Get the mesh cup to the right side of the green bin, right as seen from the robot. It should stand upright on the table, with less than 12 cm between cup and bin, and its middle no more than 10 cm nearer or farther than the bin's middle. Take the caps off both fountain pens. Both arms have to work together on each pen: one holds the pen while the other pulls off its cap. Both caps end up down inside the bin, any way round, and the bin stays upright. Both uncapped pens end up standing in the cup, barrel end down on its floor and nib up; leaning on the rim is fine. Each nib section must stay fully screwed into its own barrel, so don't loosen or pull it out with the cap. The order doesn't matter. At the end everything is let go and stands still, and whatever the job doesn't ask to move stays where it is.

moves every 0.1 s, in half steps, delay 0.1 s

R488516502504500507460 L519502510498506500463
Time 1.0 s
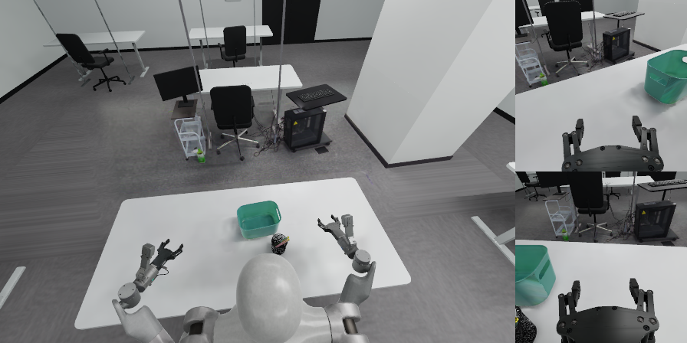C547 R583741384470526592595502531071e574768261 L398742352532527591594498467070e423760240

R476532503509500512460 L537504519497510503463
R446566497514502528468 L577508537493520504474e461478498
R458552495509502523486e452496445 L559504526495516503492e466480495
R480530494498502511495e508494461 L524508507495508503500e485490497
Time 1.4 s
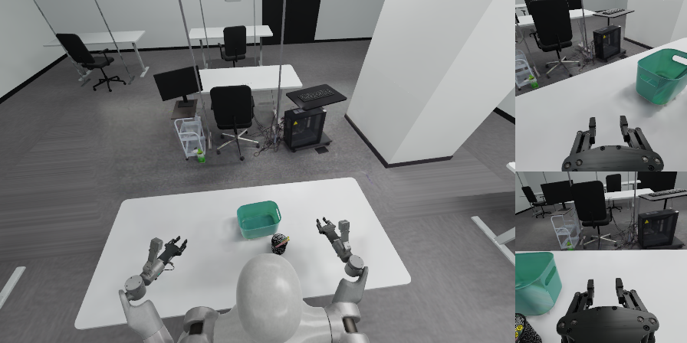C547 R577747384469515594595510530030e564768256 L407742357539530587591499459035e419758240

R464542493507502515500 L548508523493514504500
R462536494510500516500e475492460 L548506523495514503500e481494516
R480532494498500511500e510494471 L522500510498506502500e493498508
R498504498e532496485 Le502500500
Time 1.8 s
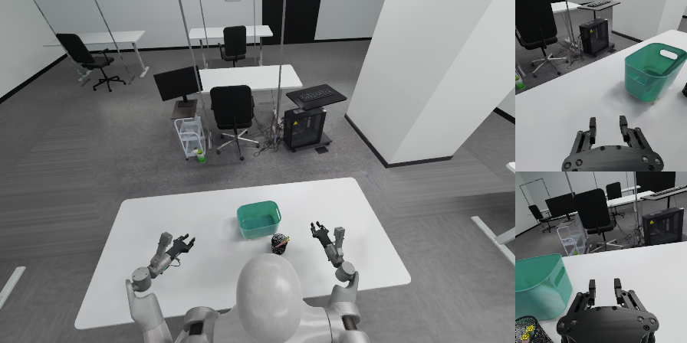C547 R571754383469508595594518529027e560767248 L414743360545534583588499453034e415756242

R454530475506502517500 L557504517495516503500
R456528477506502517500e476486452 L557504517495516503500e479492519
R479528486498500509500e512490469 L526498507498508502500e488494509
R498504498e536496486 Le498498500
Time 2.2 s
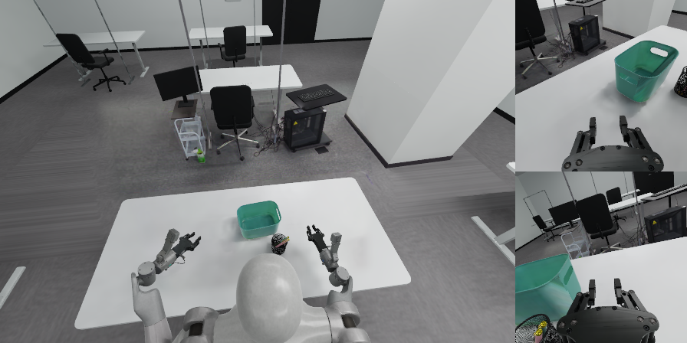C547 R566757381470503595593525529027e559765241 L421744362550536579585499447034e413755245

R456532475504502518500 L556506515492516502500
R456530475504502518500e483484459 L556506515492516502500e477490527
R477526487498502511500e515490472 L524498507498508502500e489494515
R457518462501506516500 L558500504493520504500
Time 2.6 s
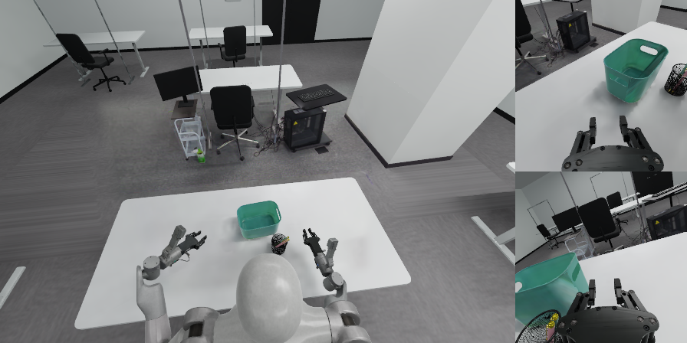C547 R561761378471499596591531528027e559762235 L428744364555539574581498441034e410754248

R455522462499504516500e488476453 L558502504493520504500e475486528
R437534444497506525500e479464439 L583500505491528504500
R457518462501504514500e499474457 L560502504492520502500e477484536
R475516481496500509500e516488478 L523498501497508503500e489492517
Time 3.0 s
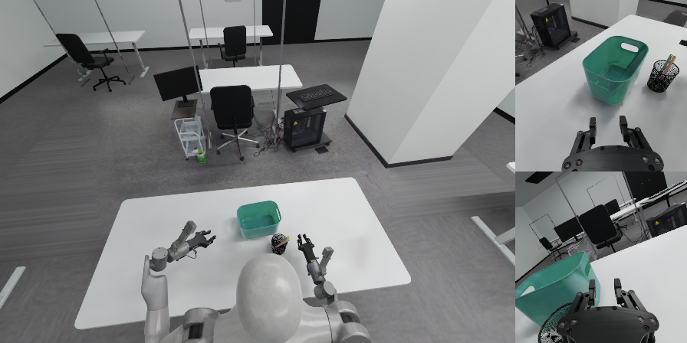C547 R552764370476494597587542525027e558758226 L442745364565544562571496429034e405751254

R469510462495506515500 L555498490491522504500
R467508462497506513500e500474463 L557496490492522502500e478482533
R453520444492508520500e494460450 L577492488491530504500
R459510449495506517500 L611488472484544503500
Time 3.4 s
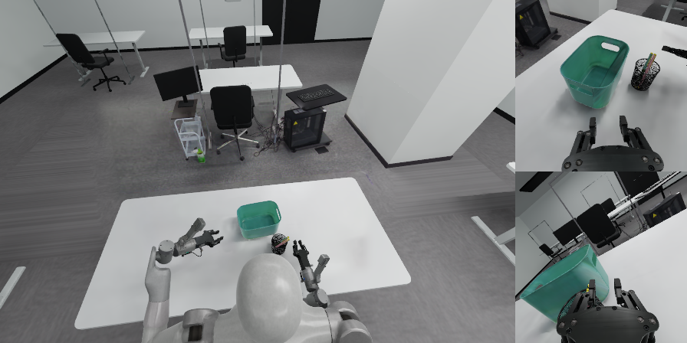C547 R546766363480495598584551520027e558753219 L452744363572548550560492420034e401748261

R465514458493506516500 L629478462482554504500
R488502482497504507500e530490488 L620472466484550503500
R494500493e555502499 L614466470486548503500
R494498499 L586470480492536502500e498454588
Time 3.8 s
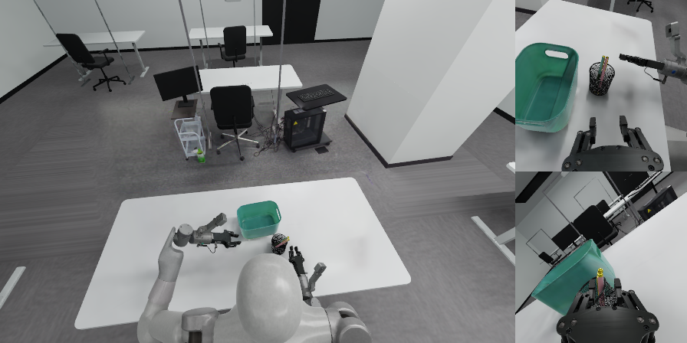C547 R542768356485496599580558515027e558748214 L477740355583554515529482406034e398740279

R496496501 L559478490496526501500e496456560
Re529504504 L522492497497512503500
Re529504504 L506496501
R496498501
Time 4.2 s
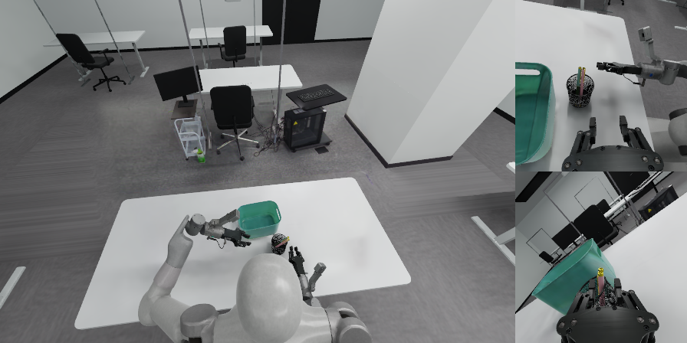C547 R541768356484496599580558515027e564749214 L487737353584555500514479403034e398734291

hold
hold
hold
hold
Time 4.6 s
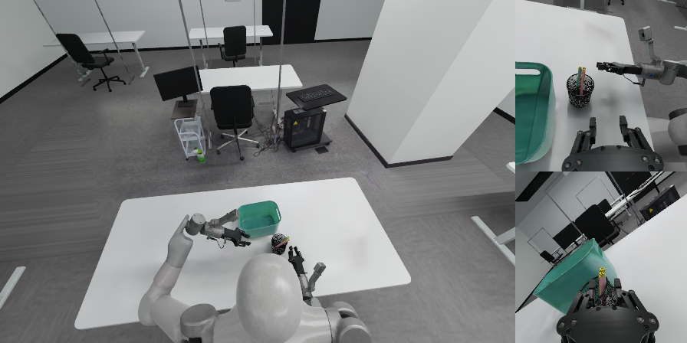C547 R541768356484496599580558516027e565749215 L487737353584555500514479403034e398734291

hold
hold
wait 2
R497502507
R495502515
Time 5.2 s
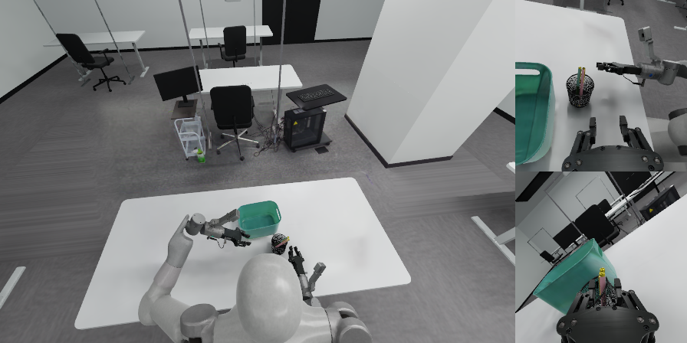C547 R541768357484496599580558516027e566749215 L487737353584555500514478403034e398734291

R488502529e529526533
R484502540500502500500e536534545
R478502541
R480504539
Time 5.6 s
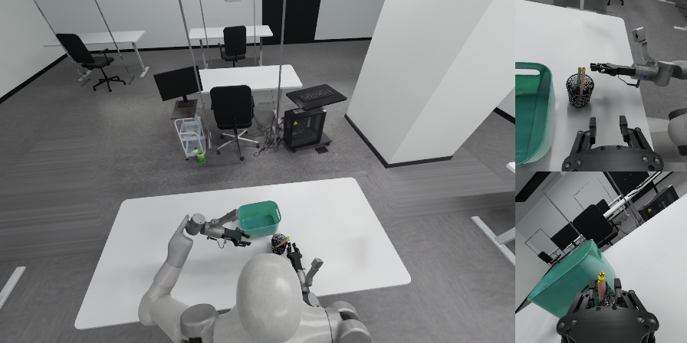C547 R539769363485496599580558514027e570754221 L487737353584554500514478403034e398734291

R484508532e519524541
R485508528e529520539
R488506519
R491504514
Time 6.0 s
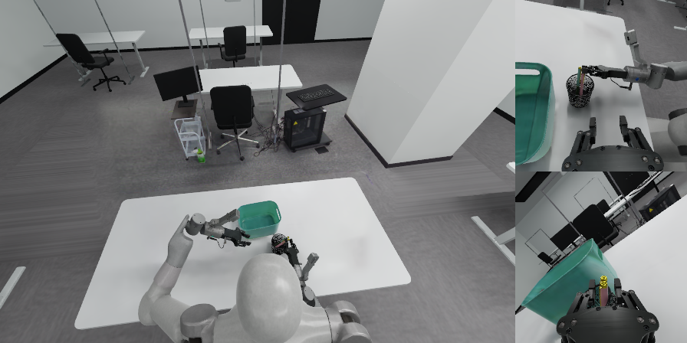C547 R536770369485496599580558515027e573758228 L487737353584554500514478403034e398734291

R497504507
Re512502508
Re513500505
hold
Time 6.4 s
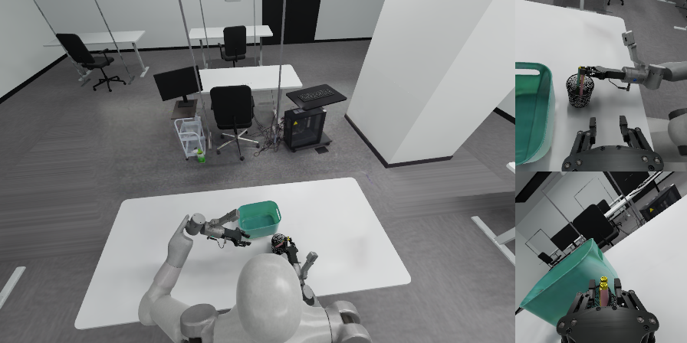C547 R536771370485496599580558515027e573759230 L487737353584554500514478403034e398734291

hold
hold
hold
R500500500500500498473
R500500500500500498473
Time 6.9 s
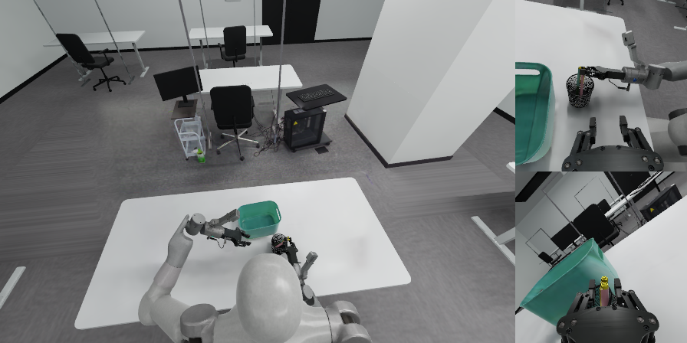C547 R536771370485496599580558515022e574759231 L487737353584554500514478403034e398734291

R498500500500500500484
R498500500500500500488
R500500500500500500488
R500500500500500500488
R502494500 L502502500
R504488499 L504502499
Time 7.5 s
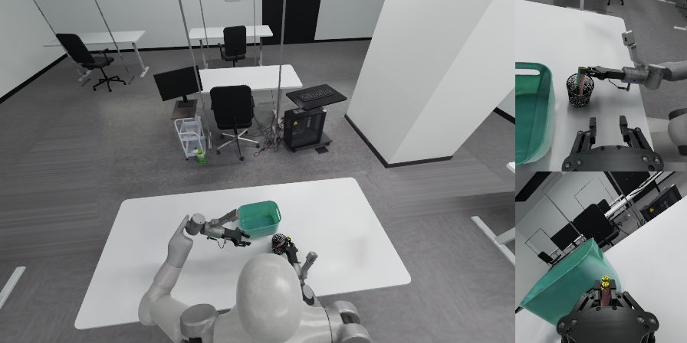C547 R535771370485496599581557515013e574759231 L487737353584554500514478403034e398734291

R510464500 L506504501
R516446501e526494499 L508506500e485480495
R521414504507492505490e544492503 L510508500e483476495
R518392506510482508490 L506512501
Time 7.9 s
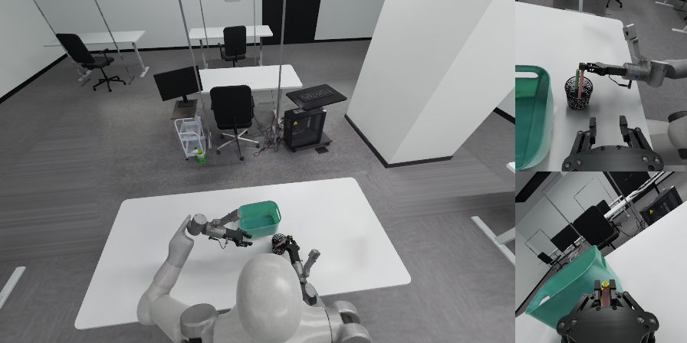C547 R537763370484496599580558516013e578759231 L489737353584554499513478403034e398733291

R510384510515468505490 L514512499
R497386513521458504490 L518512500e494488499
R478412513523454493490e561500557 L520514500e492484502
R462434512523454485490e554502570 L515514503502498502500
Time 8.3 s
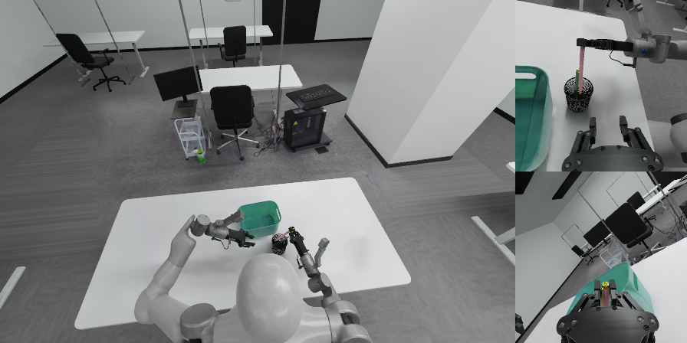C547 R536742372459485590570559541013e591757237 L492739353584554499514478403034e397731292

R455466508520456477490 L520514500
R447480501519456472490 L524516499
R443494494514458468490 L524516499e502496510
R440500486513458467490 L523516501e502494510
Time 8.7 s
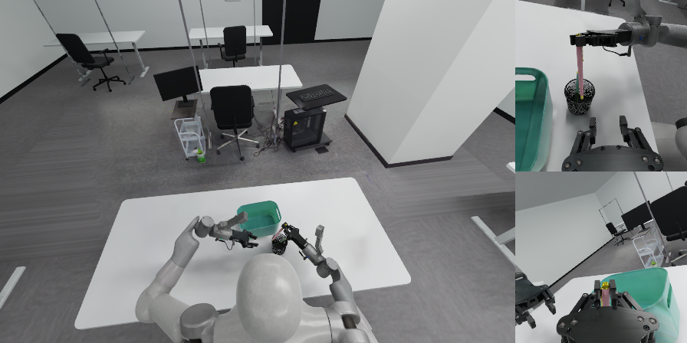C547 R526735372430484569559541570013e602756252 L497742353584554501514479403034e398732293

R442504478511458463490 L517514503
R446504475508460461490 L519512502
R448500468508460460490 L515512503
R451500463506462460490 L513512501
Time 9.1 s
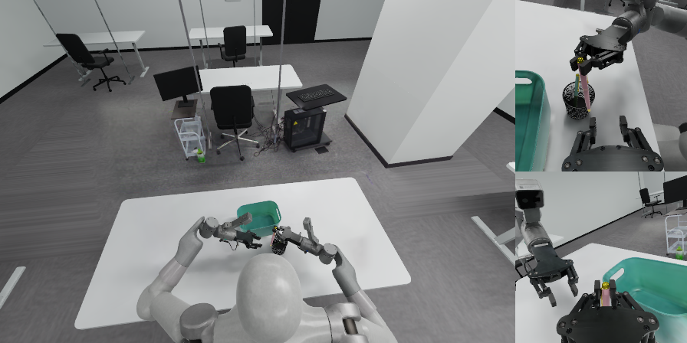C547 R513737366410502544543523587013e611750268 L501745354584554501514479403034e399732294

R459496460504464460490e515468581 L511510502
R460494455504464462490 L509508502
R471490467504472472490 L505508503e497492503
R481492479503482483490 L502506502e495490503
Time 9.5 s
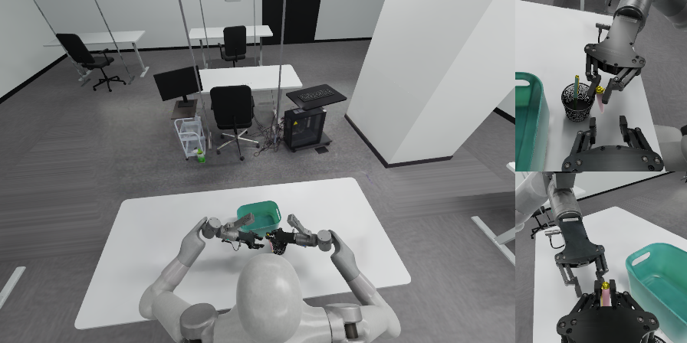C547 R505738358406527520524512596013e614744283 L503746354584554500514479403034e400733295

R492496491500492492490 L498504502
hold
hold
hold
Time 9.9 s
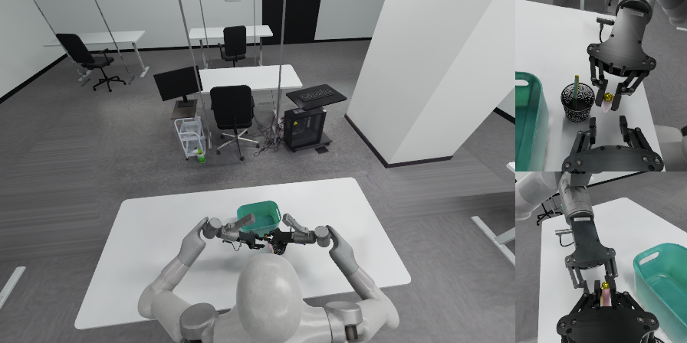C547 R503737356406532515519511598013e614742288 L503747354584554500514479403034e400732296

hold
L506506501500500502500
L515512501501500504500
L531520500501500506500
L541526500502500508500
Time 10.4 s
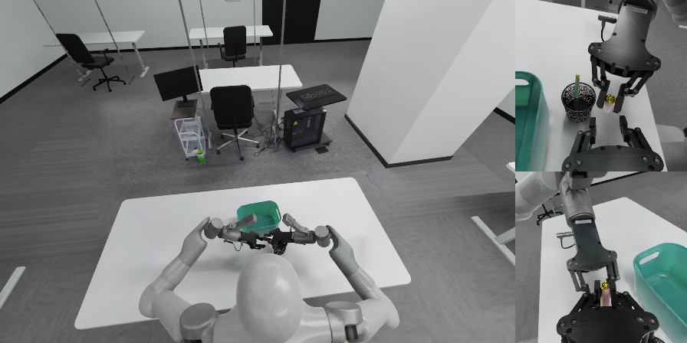C547 R503737356406532514519511598013e614742288 L505749355583556501515480403034e401733297

L540524496
L534520495
L522516497
L514510497e504496507
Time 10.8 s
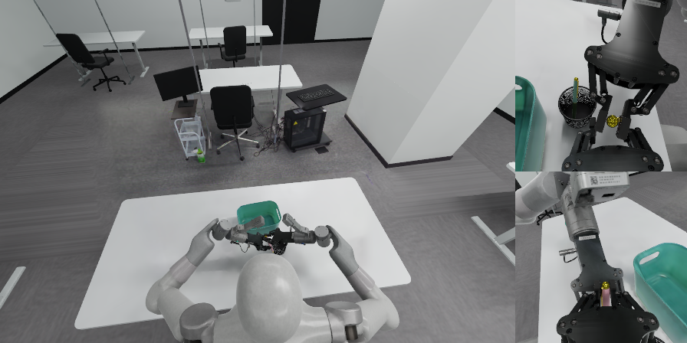C547 R503737356406532514519511598013e614742288 L512753354582558501515481403034e405735300

L508506498e499492506
L500502500
hold
hold
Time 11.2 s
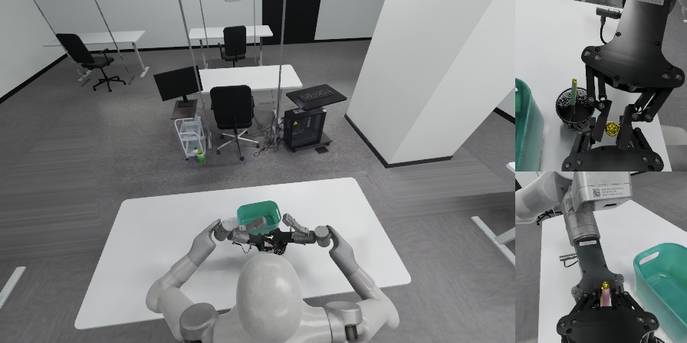C547 R503737356406532514519511598013e614742288 L513754354582558501515480403034e405735300

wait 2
L500500500500500500465
L500500500500500500465
L500500500500500500478
L500500502500500502491
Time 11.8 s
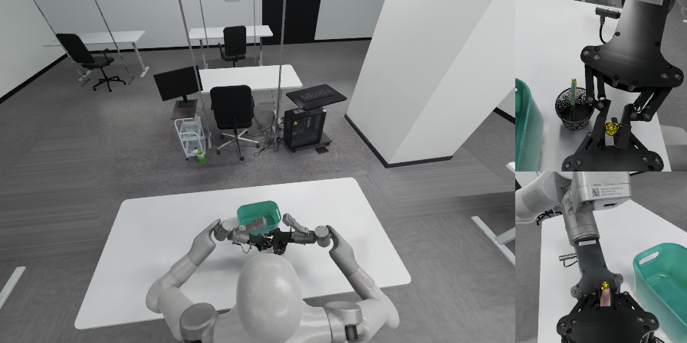C547 R503737356406532515519511598013e614742288 L513754354582558501515480403010e405735300

L500500502500500502491
L500500502500500500491
R498496500
R496492501
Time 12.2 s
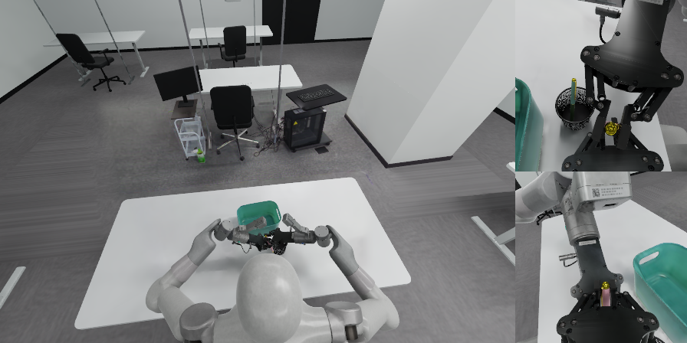C547 R503737356407532515519511598013e614742288 L513754354581558501515480403010e405734301

R495482503
R493472504
R487458505
R483444506 L500506498
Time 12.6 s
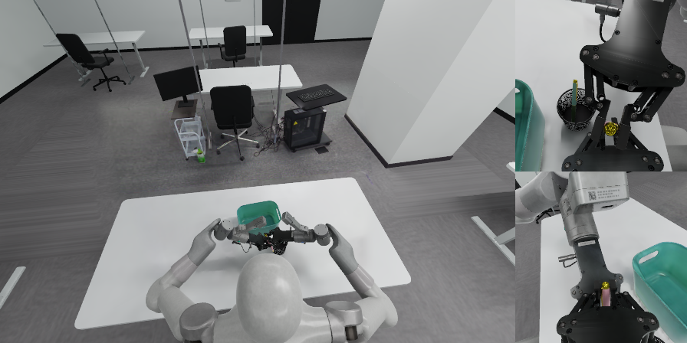C547 R503735357407534514519511597013e613741290 L513753354582558501515481403010e405734301

R483444508 Le492486502
R483440508 Le493484504
R487452505
R491466504
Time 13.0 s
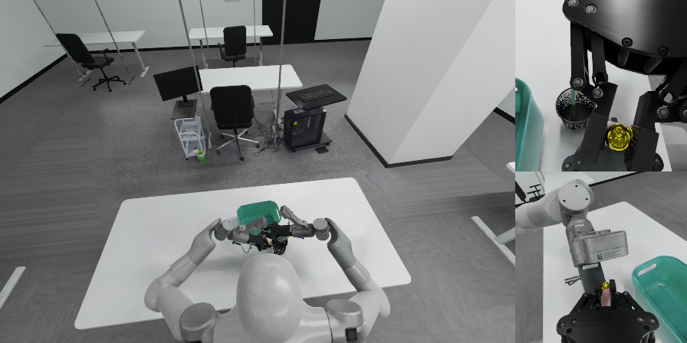C547 R500725358407533514519511598013e610741297 L513754354581558501515480403010e404733301

R495482503
R498492502
R500496502
hold
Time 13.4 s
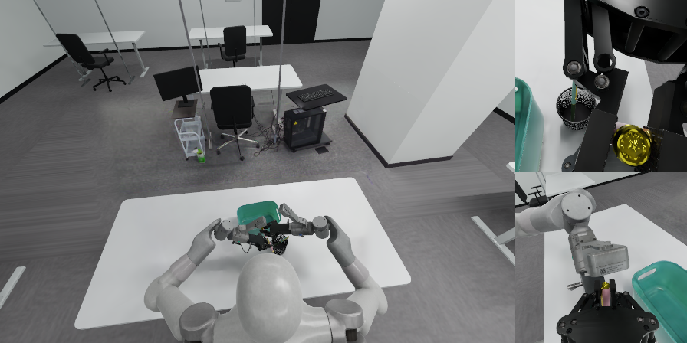C547 R499722358407533514519511598013e609741299 L513754354581558501515480403010e404733301

hold
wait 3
R490504521504502499490 L499496484505498497491
R482508541507504496490 L497492466509494492491
R475532573510504490490 L506494482512486491491
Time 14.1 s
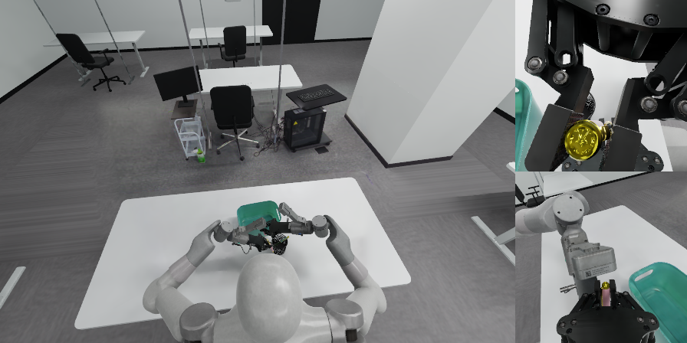C547 R498722361407533516520509598013e608740301 L513753353582557504516483403010e403734299

R472554600511504483490 L516498509515478493491
R482578608504504472490 L542506554509474504491
R490590606499502465490 L564514591499470516491
R494588608496500460490 L575510582497474523491
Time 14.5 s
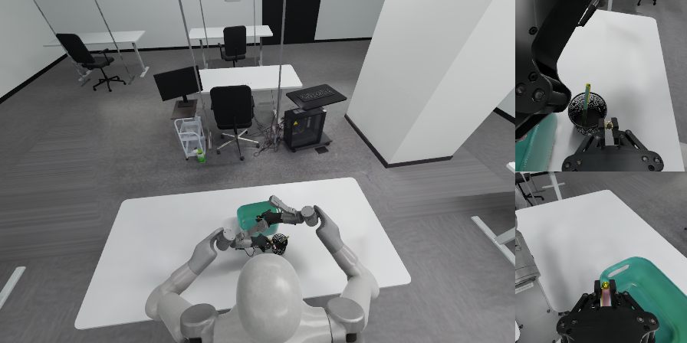C547 R494735381414546521524501597013e601735312 L518755360579557523534490406010e407739297

R494580608491500457490 L571506555495478526491
R494550585493500465490 L548500525495488515491
R494530560495498475490 L522498510500496508491
R498514529497498486490 L507500503
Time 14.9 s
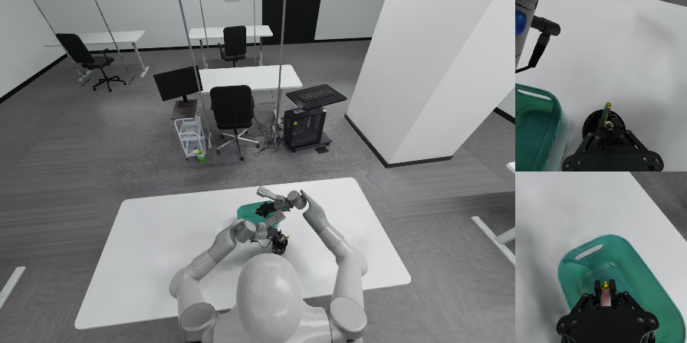C547 R493750400428568517523500597013e590723326 L529756370566568531547493412010e423740312

R500504510 L504500499e498488509
Le497490507
L498502502
hold
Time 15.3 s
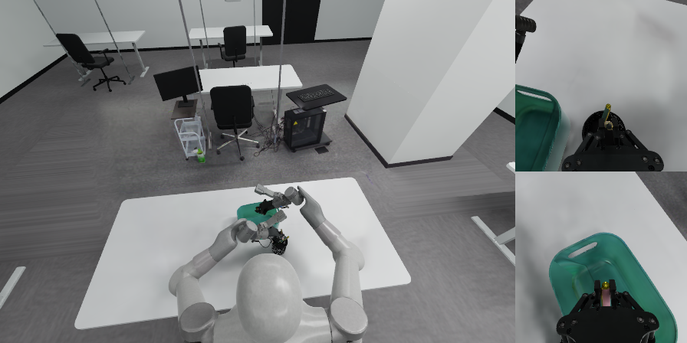C547 R493750402431570517523500597013e587720329 L529756370566569531548494412010e422738313

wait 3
R501512504 L500508498498504502491
R503526505500496500490 L497516495499508504491
R500554508500492500490 L490532490499512506491
R496576511498494500490 L486544484498516509491e462444514
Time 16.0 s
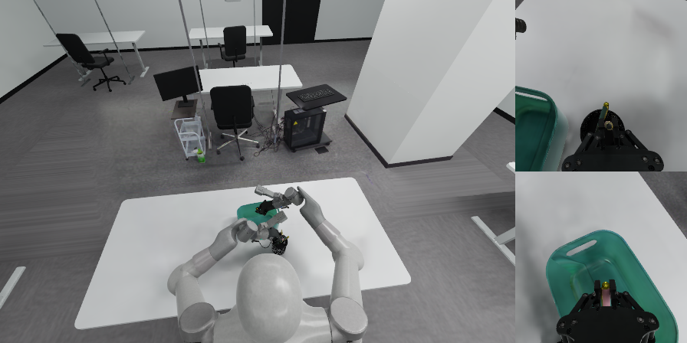C547 R493754403431570515521499598013e586720329 L529758368566570527544494410010e421736314

R485590507 L489552486497510507491e469456509
R475596505498498500490 L489552494
R470592502 L501550504502494498491
R470588502 L507546515503484493491
